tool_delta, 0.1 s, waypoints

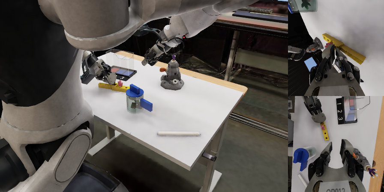R 7 366 857, -56 75 35, 54 1 84, 25. L -134 457 851, 70 68 -21, -66 73 20, 0. Camera 490, 0 53 85, 100 0 0

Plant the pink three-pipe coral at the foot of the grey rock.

R504468538511501489501 L501512499497500500500
